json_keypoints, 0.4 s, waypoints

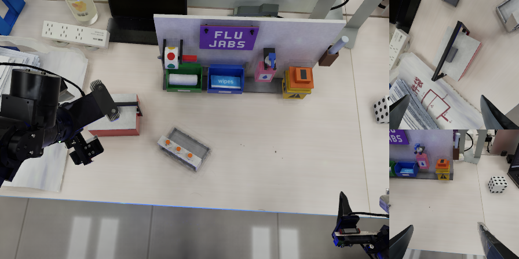R 233 -295 208, 87 7 -50, 9 -100 1, 83. L 365 246 181, 46 -4 -88, -77 -52 -38, 87. Camera 162 13 759, 31 1 -95, 5 -100 1
{"right": {"points": [129.6, -303.8, 267.6, 228.9, -243.7, 207.8, 237.9, -346.7, 208.5]}, "left": {"points": [309.0, 251.6, 286.9, 323.5, 218.4, 160.5, 405.9, 274.2, 200.9]}}

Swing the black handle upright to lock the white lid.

{"right": {"points": [129.6, -304.0, 267.6, 228.8, -243.5, 207.8, 238.0, -346.9, 208.4]}, "left": {"points": [192.8, 289.0, 279.0, 265.8, 227.8, 188.2, 298.6, 327.9, 211.2]}}
